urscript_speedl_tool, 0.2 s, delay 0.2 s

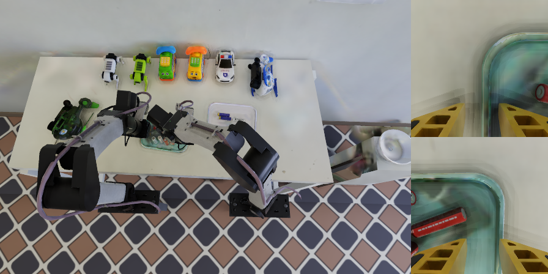R -81 827 286, 2 96 28, 99 2 -14, 26. L -245 838 311, 3 97 25, 99 0 -15, 26. Camera 855, 0 95 32, 100 0 0

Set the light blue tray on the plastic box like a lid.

speedl(in_tool([-0.001, 0.004, 0.003, 0.00, 0.00, 0.00]), a=5) # right
rq_move(186) # right
speedl(in_tool([-0.004, 0.001, 0.000, 0.00, 0.00, 0.00]), a=5) # left
rq_move(186) # left
